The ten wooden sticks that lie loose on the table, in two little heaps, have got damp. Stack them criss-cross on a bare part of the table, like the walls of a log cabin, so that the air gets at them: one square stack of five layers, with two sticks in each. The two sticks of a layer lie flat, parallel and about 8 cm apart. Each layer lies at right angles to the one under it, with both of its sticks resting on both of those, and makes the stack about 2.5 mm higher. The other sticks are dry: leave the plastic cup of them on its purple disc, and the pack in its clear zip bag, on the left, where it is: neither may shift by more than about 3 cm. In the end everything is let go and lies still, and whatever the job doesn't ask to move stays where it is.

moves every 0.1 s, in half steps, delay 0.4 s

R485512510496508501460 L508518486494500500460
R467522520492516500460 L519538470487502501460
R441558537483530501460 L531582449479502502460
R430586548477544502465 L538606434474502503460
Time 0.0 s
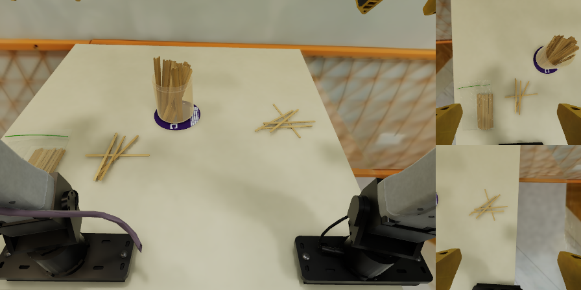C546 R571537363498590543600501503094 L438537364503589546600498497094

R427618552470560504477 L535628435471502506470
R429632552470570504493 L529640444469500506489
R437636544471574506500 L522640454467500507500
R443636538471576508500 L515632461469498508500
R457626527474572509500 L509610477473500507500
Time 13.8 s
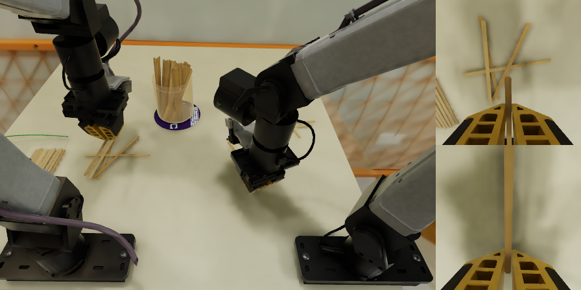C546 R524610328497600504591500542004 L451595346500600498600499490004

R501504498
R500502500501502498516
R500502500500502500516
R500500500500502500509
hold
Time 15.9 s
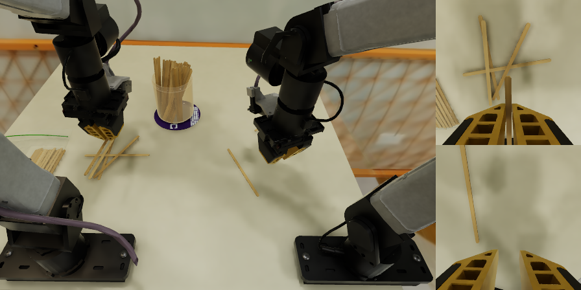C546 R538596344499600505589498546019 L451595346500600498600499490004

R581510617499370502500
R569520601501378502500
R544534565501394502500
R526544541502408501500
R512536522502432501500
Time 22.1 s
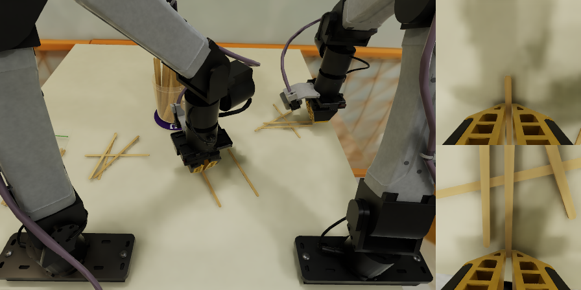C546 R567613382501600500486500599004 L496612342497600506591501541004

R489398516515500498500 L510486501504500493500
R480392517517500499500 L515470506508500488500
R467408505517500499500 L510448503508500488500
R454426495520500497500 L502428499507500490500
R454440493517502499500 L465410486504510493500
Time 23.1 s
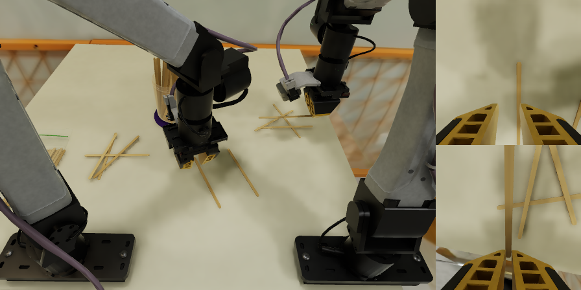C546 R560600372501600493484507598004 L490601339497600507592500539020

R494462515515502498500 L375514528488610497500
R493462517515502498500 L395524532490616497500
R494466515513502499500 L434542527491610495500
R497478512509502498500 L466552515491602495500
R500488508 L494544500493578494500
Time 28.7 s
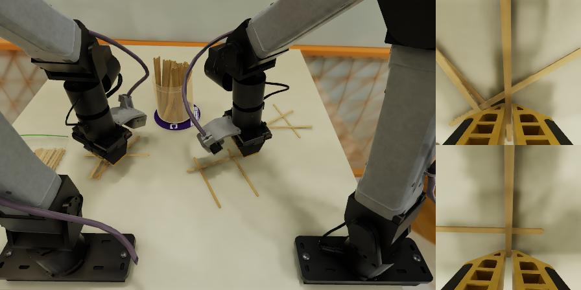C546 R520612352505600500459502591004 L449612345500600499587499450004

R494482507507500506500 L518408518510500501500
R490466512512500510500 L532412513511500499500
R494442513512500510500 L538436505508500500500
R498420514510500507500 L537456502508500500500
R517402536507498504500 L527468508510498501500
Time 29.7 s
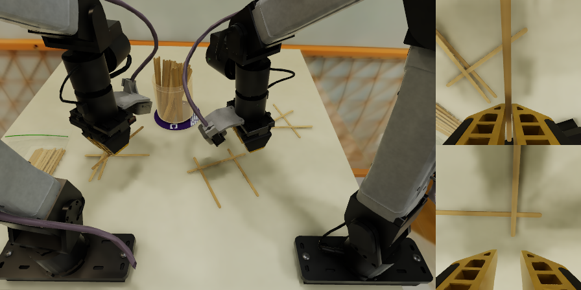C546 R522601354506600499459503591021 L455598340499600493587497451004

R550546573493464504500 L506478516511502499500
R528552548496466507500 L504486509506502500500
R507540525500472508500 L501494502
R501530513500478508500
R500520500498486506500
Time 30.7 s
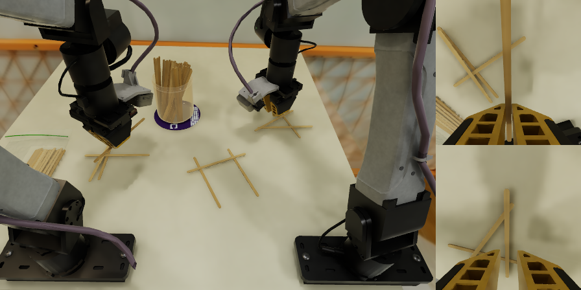C546 R538606380503600500439502579015 L455595341500600498587499451004

R504502499
hold
hold
hold
hold
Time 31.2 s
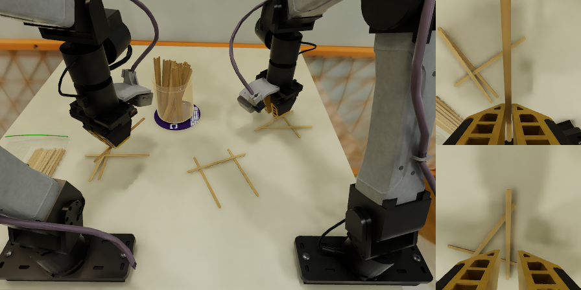C546 R539606380502600500439502579015 L455595342500600498587499451004

R501502498 L521500493500506500500
R500504500 L541502487500512500500
R500508500 L584502476500522500500
R499510502 L612502466500526500500
R499514502 L637500458500530500500
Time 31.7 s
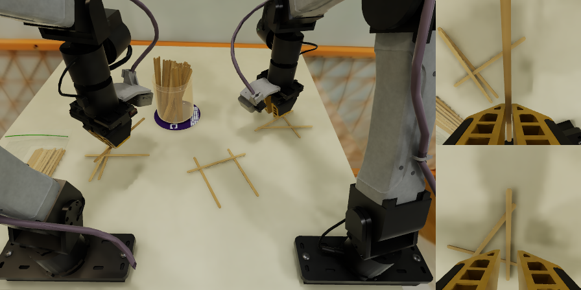C546 R539606380502600499439502579015 L456595341500600498586499449004

R499516502 L648500457498528499500
R500518500 L648508457498528501500
R500516500 L645516459498528501500
R502516501 L625532465498528501500
R500514500 L608546473498528501500
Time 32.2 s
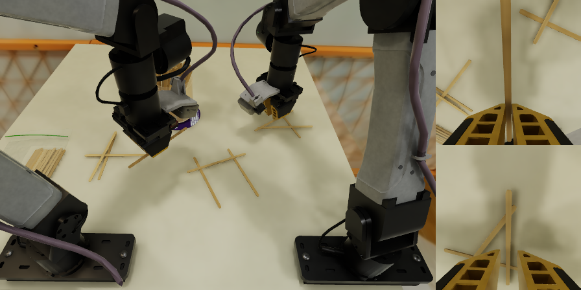C546 R539608380502600499439502579015 L481593334500600500568500427004

R500516500 L562562480496524505500
R500516500 L531572488496524505500
R500510500 L506562495496518505500
R500506500 L490558493496516507500
R501506498 L479550488493512510500
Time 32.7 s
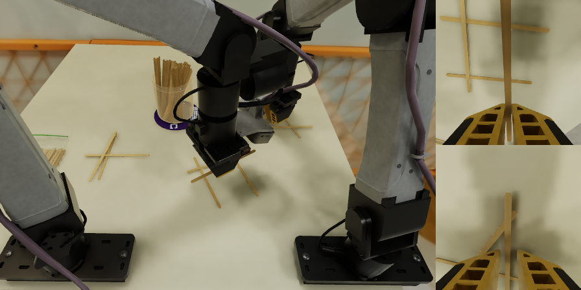C546 R539612380502600499439502579015 L508598327502600501549500413004

R500504500 L477544487493508510500
R501506498 L479536488493506510500
R500506500 L479534488493506510500
R501506498 L481532488493504510500
R501504498 L481532488493504508500
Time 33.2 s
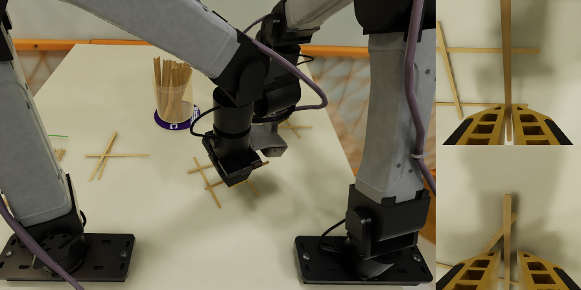C546 R539613380502600499439502579015 L511603328504600502543500410004

R501506498 L484526489494502507500
R501506498 L490514493
R501506498 L497506497
R501506498
R501506498
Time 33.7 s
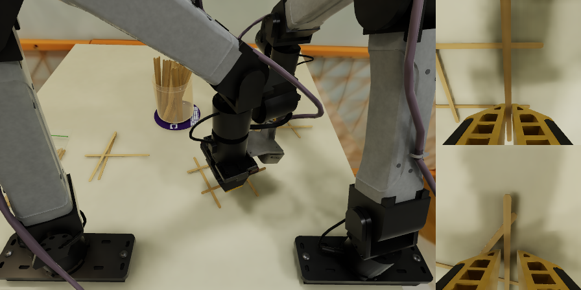C546 R539612380502600499439502579015 L509607327500600500541500409004

R501506498
R501506498
R501506498
R501506498
R501506498500500500490 L500502500
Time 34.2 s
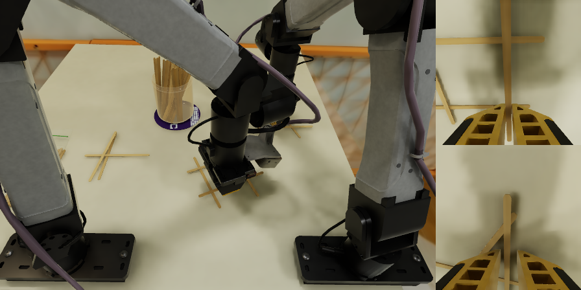C546 R539612380502600499439502579015 L509607326500600499541499409004

R501506498500500500490 L502504499
R504504495 L501508498
R504504493 L501510498
R504504495 L499514498
R504504495 L501514498
R504504495496500499507 L499514498
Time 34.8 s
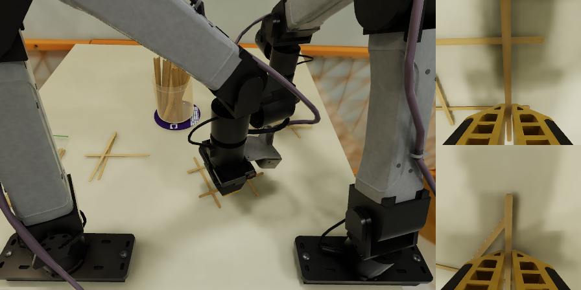C546 R538613381501600500439500579004 L509608326500600499541499409004

R504504495 L501514498
R501484504506500500500 L501508498
R499462510512500501500 L501504498
R500448508512500501500 L501500498502498501516
R500434508512500501500 L500500500502498501516
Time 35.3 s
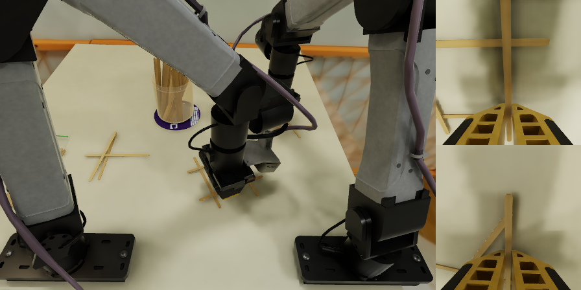C546 R538613381501600500439500579004 L509611326500600499541499409004

R500412515510500501500 L500500500502498501509
R498398520510500501500
R493396552512500501500 L508482502504498495500
R492402571514500502500 L512466508508500488500
R492430577514500502500 L505444510508500488500
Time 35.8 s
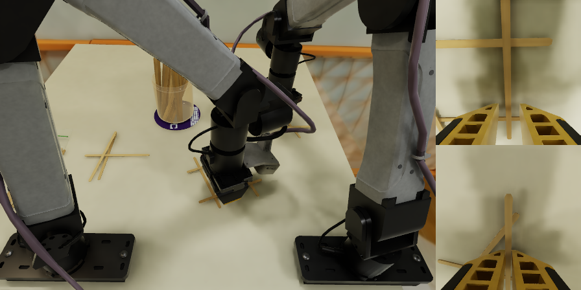C546 R539610378502600497439504579004 L509612326500600499541499409019

R496470563506500500500 L497424510507500490500
R497492539 L454412524506492493500
R497490526 L423404544506484495500
R498480520508500500500 L379418567506466493500
R499476518508500500500 L350440573505454497500
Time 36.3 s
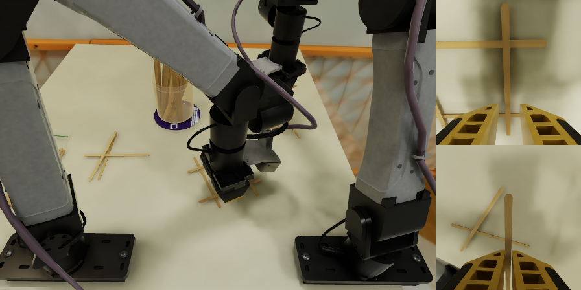C546 R538597387501600498439503579004 L507608325501600499541499409020

R499476518508500500500 L328468569502444501500
R498480514506500500500 L322486563499438502500
R500486508 L331496557499436502500
R501492504 L343498553502436501500
R501494502 L367506543502440501500
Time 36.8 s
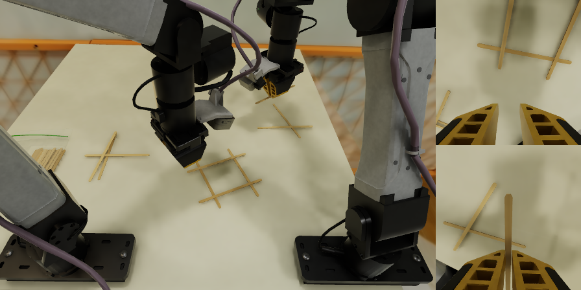C546 R538597389501600497439503579004 L481595337500600499567499426020

R499496502 L385516538501442502500
R500496500 L424532526499450502500
L453540518501454502500
L477536506499466502500
L487530494498474501500
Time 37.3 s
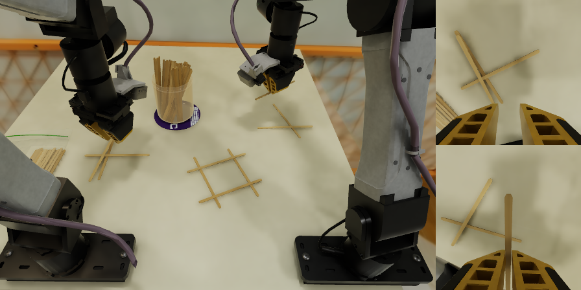C546 R538596390502600499439502579004 L449597348501600498595498469020

L490516497499484502500
L490508499499490502500
L490502499499492502500
L490500499499494502500
L490500499
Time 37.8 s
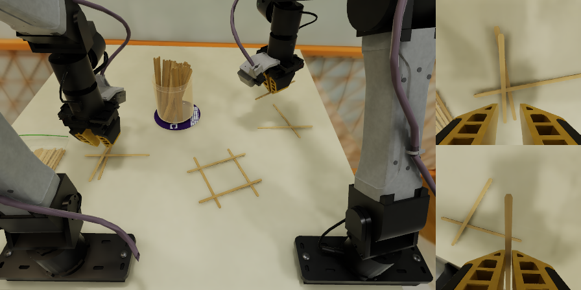C546 R538596390502600499439502579004 L445604350501600498599499488020

L490500499
L492500500
L496500501
hold
hold
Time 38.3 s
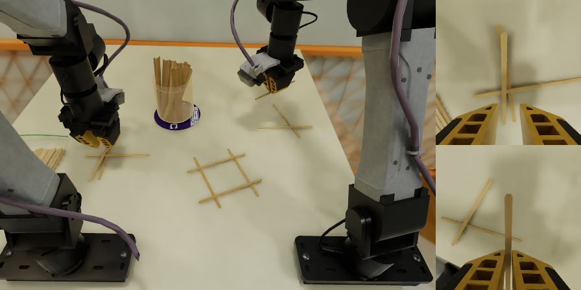C546 R538596390502600499439502579004 L444605350501600498599499490020

R493498488502512501500
R488498476502524501500 L498502499500504500500
R476500445500550500500 L501506498
R463504425499568502500 L501508498500508500500
R450506400498588501500 L501512496500510500500
R444506390498602501500 L501514496500512500500
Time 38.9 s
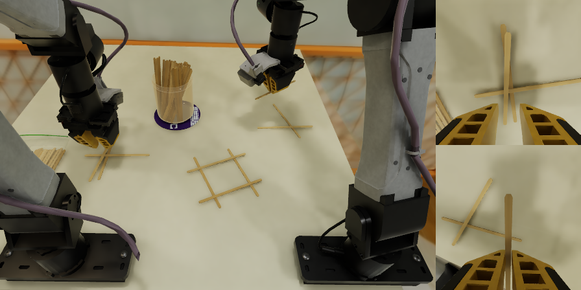C546 R539595388502600499442502581004 L444605350501600498600499491020

R442506383498614501500 L502514494498510499500
R442508383498622501500 L502514494498510499500
R445512386498626501500 L503514497498508499500
R448516391498628501500 L503514497498506499500
R455526402498626499500 L502512499
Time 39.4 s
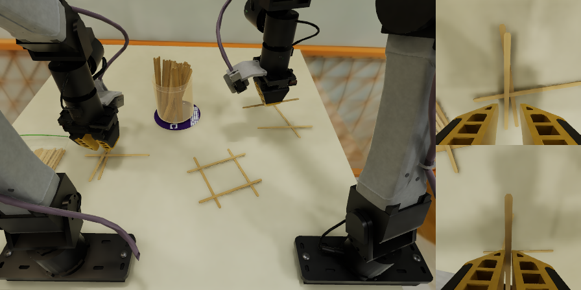C546 R530594370502600499485501599004 L444607349501600499599499488020

R461536412496624499500 L502512499
R477550437496614499500 L502512499
R487560459496606499500 L502512499
R497558474496588499500 L502510501
R500552479494572498500 L502510501
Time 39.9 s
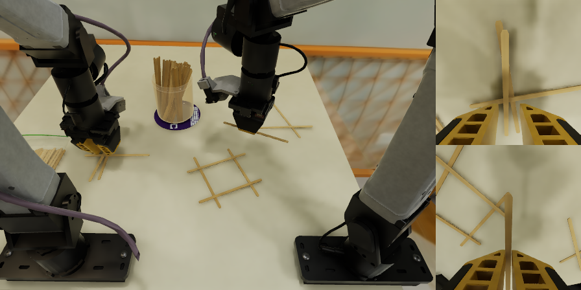C546 R519595349501600500552499585004 L444610349501600498599499487020

R503546482492550498500 L502508501
R503542482493532496500 L502506501
R504538480491518495500 L502506499
R504534480491510495500 L502504499
R503530482491506495500 L502504499
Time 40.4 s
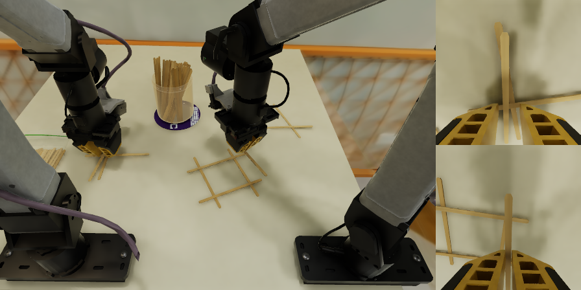C546 R517602346499600502587500549004 L444611349501600498599499487020

R503530482491504495500 L502504499
R503530482491504495500 L502504499
R503528482491502495500 L502504499
R503522484493502496500 L502504499
R500512492 L502504499
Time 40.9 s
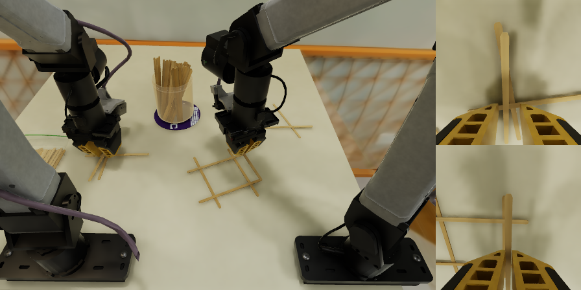C546 R517603346499600502591500542004 L444611349501600498599499487020

R499506498 L502504499
L502504499
L502504499
L502504499
L502504499
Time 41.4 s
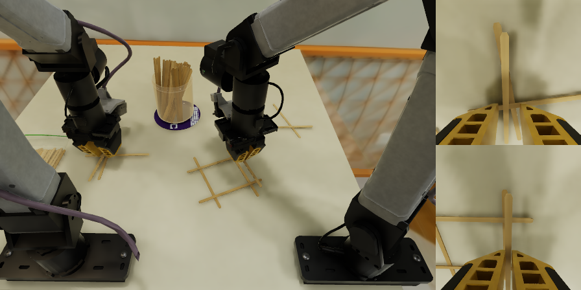C546 R517607344501600499591500541004 L444611349501600498599499486020

R499502498 L502504499500502500485
R495504494 L502504499500502500485
R495508494 L499504498499502502495
R497510497 L497504497
R500512500 L497504497
R500514500 L497504497
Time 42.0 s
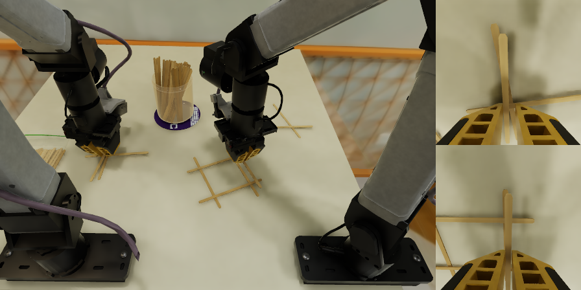C546 R517607344501600499591500541004 L444611350502600499599498486004

R501514498 L497504497
R502516499 L497504497
R502510499 L497504497
R502504501 L497504497
R500500500500500500516 L496492505505502504500
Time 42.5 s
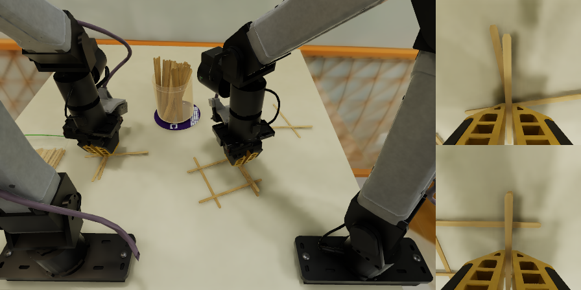C546 R516610344501600499591500541004 L444611350502600499599498486004

R499498502500500500516 L497478512512502503500
R499500502500500500509 L497464512512502503500
L497452510512502503500
R494482507505500504500 L501432502508502502500
R490466512512500510500 L505416504506502502500
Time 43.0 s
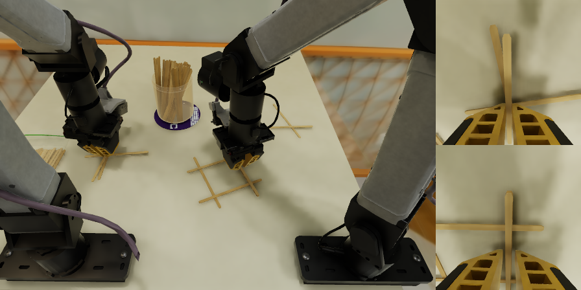C546 R517611343501600498591500541019 L444611350502600499599498486004

R494446515512500510500 L520412504508502500500
R498426514510500509500 L532418499510502501500
R524412534507488504500 L538440490508500500500
R540400564507476504500 L536458492506498500500
R569414599509448505500 L522470502508496500500
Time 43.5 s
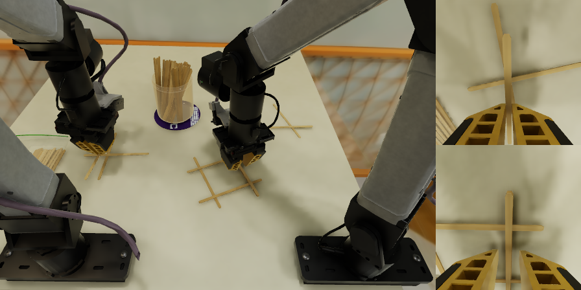C546 R516609344500600500591500541019 L444603346501600496599499486004

R588434619507422504500 L512474508508496500500
R601466619506396502500 L507476510508496500500
R602494615502378499500 L505476510508498500500
R593518596501370498500 L505476510508500500500
R583524586502368499500 L505476510508500500500
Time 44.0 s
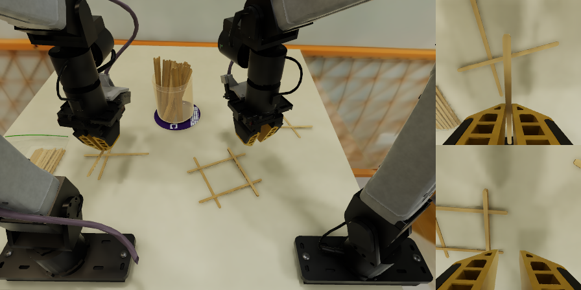C546 R528595354500600498585501552019 L449598342500600495599499485004

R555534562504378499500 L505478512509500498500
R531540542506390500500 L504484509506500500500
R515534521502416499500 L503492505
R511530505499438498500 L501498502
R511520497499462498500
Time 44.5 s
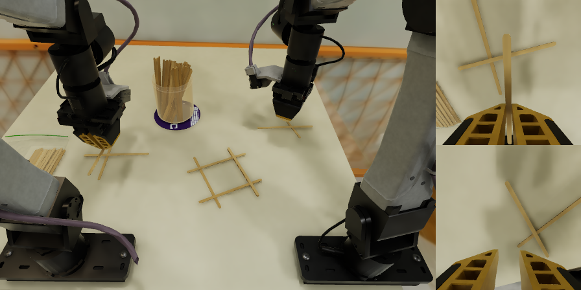C546 R546601372501600497534503594019 L450596343500600497599499485004

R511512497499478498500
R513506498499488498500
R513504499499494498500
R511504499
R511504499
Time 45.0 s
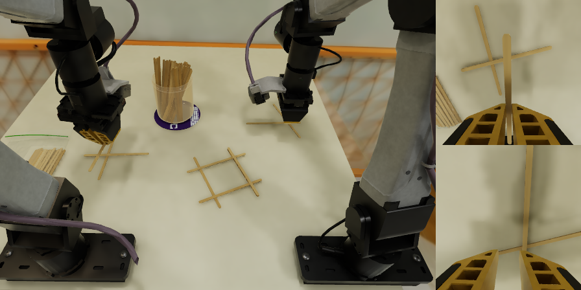C546 R546606375501600499498501600019 L450595343500600498599499485004

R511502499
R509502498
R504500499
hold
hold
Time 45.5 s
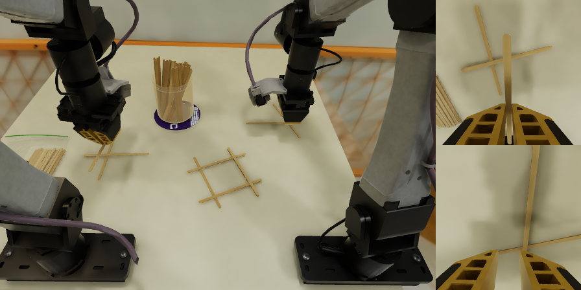C546 R547606375501600499495501600019 L450595344500600498599499485004

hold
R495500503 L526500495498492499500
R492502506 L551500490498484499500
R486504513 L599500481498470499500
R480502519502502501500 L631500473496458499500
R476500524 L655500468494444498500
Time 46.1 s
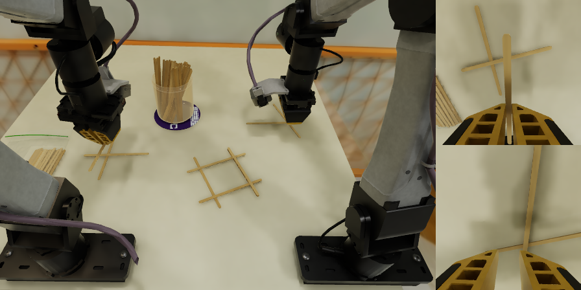C546 R547606375502600498495502600019 L451595343500600498599500485004

R473496530506504502500 L662502464492432500500
R471498527506504502500 L654514463490428499500
R474500526506504502500 L642524464490426499500
R479502523508504502500 L599550474490430499500
R481502522508504502500 L564568481490438497500
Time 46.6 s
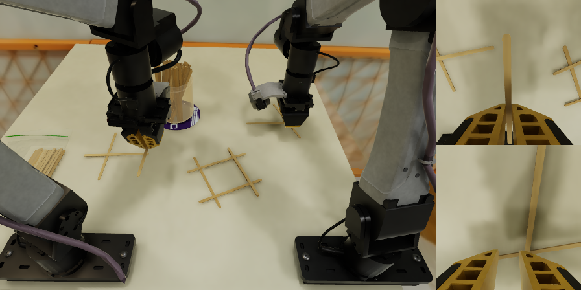C546 R546609375502600496495505600019 L479594339499600499600501497004

R484504518506504502500 L525566486489450501500
R484506512 L501562482489464503500
R485508510 L486552475488478507500
R485512510 L484540475488488507500
R486512506 L486530477490494505500
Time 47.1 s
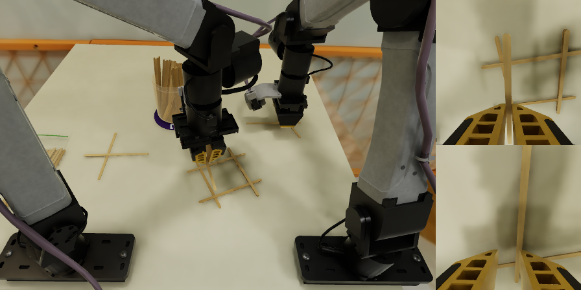C546 R545611377502600497496503600019 L501600337504600499595497532004

R487512502 L487528480490498505500
R487512502 L485526479490500505500
R487512501 L485526479490500505500
R487512501 L489520482493500504500
R487512501 L495512490
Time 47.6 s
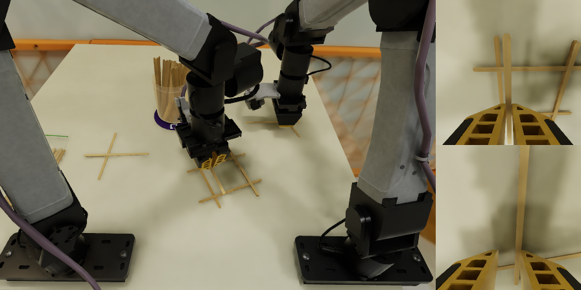C546 R545612378502600498497502600019 L501604337504600498591498541004

R487512501 L499504496
R487510501
R487512501
R487512501
R485490508505502504500 L501504498
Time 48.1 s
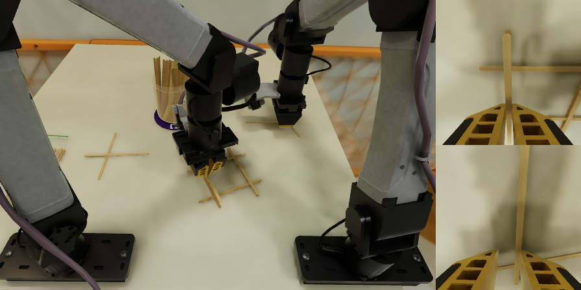C546 R545612378502600499497501600019 L499607334501600494591501541004

R485470516513502504500 L504506495
R483450514513502504500 L502508494
R484432512513502504500 L501510496
R487404509510502503500 L500512500
R485380515510500503500 L500514500
R487400523513502504500 L498514499
R488432526513502504500 L498514499
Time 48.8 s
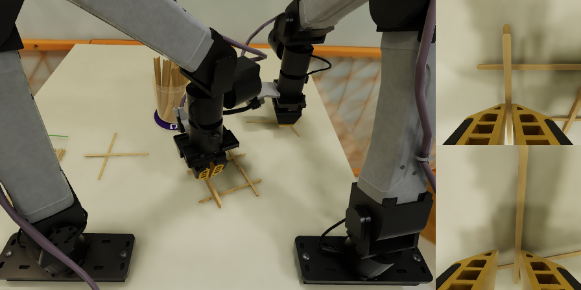C546 R545610378502600498497502600019 L500608333502600494591501541004

R491492516508502502500 L498508499
R490532512503502503500 L498504499
R492542506 L499500502500502500516
R496546493 L499500502500502500516
R493526494 L501500502500500500509
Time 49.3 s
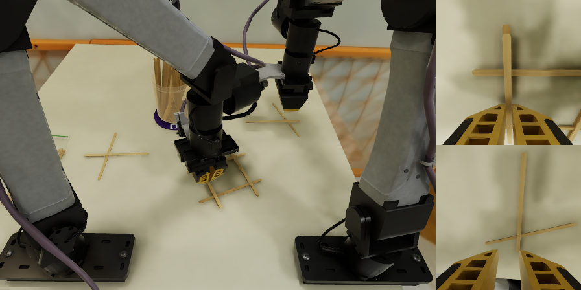C546 R545599378502600497497503600019 L500611333501600494591501541004

R492510500
R492502500 L507484506504500495500
R494502500 L513468512510500488500
R494502500 L510452509510500488500
R492500500 L506436508509500490500
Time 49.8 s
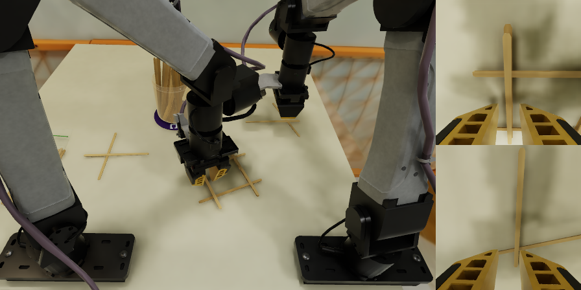C546 R545606379502600498497502600019 L499611333501600493591502541020

R494500498 L477424502506512493500
R494500498 L456414502506524495500
R494500500 L425418514508554494500
R496500501 L397432524510580495500
L374456534507610496500
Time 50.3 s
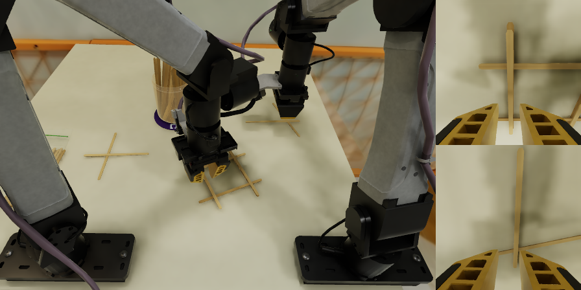C546 R545606379502600498497502600019 L497606331501600493592502540020

L358478536506630500500
L361492549508648500500
L363496556508660500500
L372504561508668500500
L375512564508674500500
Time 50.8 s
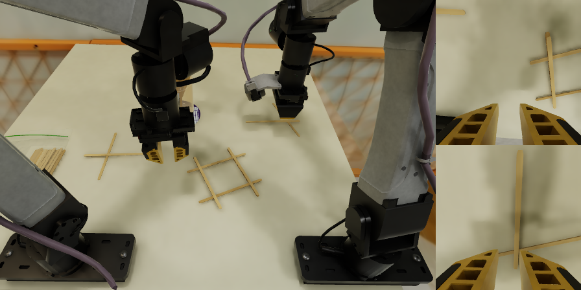C546 R544606379501600498498502600019 L477595335502600493600499502020

L397528560509672498500
L414542552504668499500
L441548531502650501500
L463550512499630502500
L482536499499592502500
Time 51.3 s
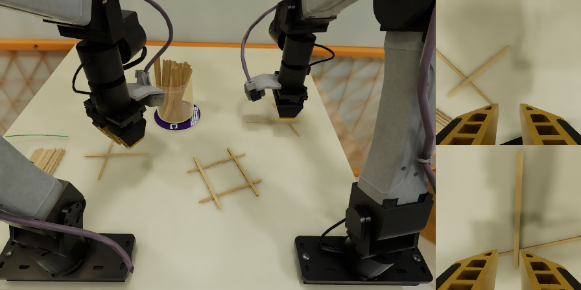C546 R544606379501600498498502600019 L457597345501600497575498433020

L490520497499558502500
L492508498499530502500
L492504500499516502500
L492502500499508502500
L492502500
